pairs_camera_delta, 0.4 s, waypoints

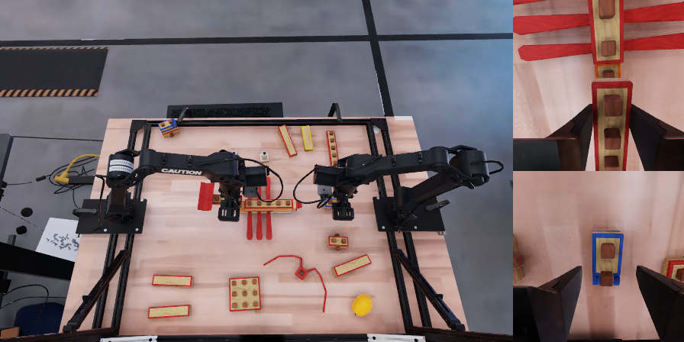R 270 97 1017, 1 42 91, 5 -91 42, 49. L -78 93 975, -1 42 91, -5 91 -42, 31. Camera 1024, 0 -42 -91

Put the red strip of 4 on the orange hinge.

R: position x=+0 y=+0 z=+0 grip=+1 | L: position x=+6 y=+4 z=+10 rotation rx=+0.0 ry=-1.0 rz=-2.3 grip=-31
